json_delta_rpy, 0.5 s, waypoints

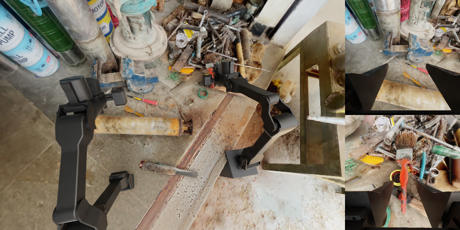R 509 -260 75, 71 0 -71, 1 -100 1, 50. L 355 305 280, 77 0 -64, 0 -100 1, 86. Camera 37 90 766, 35 -8 -93, -15 -99 3

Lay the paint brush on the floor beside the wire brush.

{"right": {"position": {"x": 11.5, "y": 0.3, "z": -20.1}, "rotation": {"roll": 0.1, "pitch": 0.0, "yaw": 0.2}, "grip": 0.57}, "left": {"position": {"x": 0.0, "y": 0.0, "z": 0.1}}}
